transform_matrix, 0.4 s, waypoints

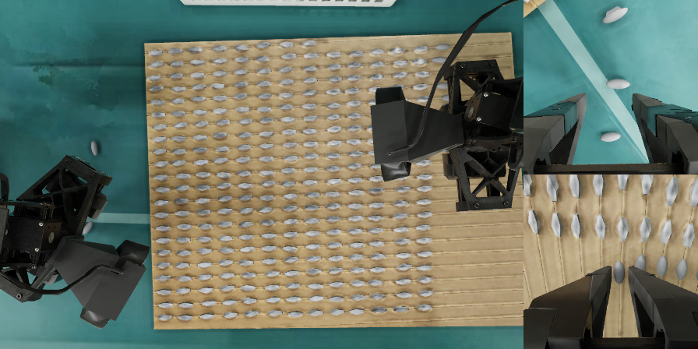R 62 -191 35, -4 2 -100, 100 7 -4, 6. L -33 244 36, -1 -4 -100, -86 50 -1, 29. Camera -5 10 686, 5 3 -100, 1 -100 -3
right matrix: -0.070 0.997 -0.044 0.062 0.997 0.071 0.025 -0.191 0.028 -0.042 -0.999 0.035; gripper: 0.006
left matrix: -0.503 -0.864 -0.014 -0.033 -0.864 0.503 -0.037 0.244 0.038 -0.007 -0.999 0.036; gripper: 0.029

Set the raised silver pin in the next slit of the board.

right matrix: -0.067 0.997 -0.040 0.064 0.998 0.068 0.015 -0.193 0.018 -0.039 -0.999 0.031; gripper: 0.003
left matrix: -0.514 -0.858 -0.014 -0.038 -0.858 0.514 -0.002 0.251 0.009 0.011 -1.000 0.023; gripper: 0.028
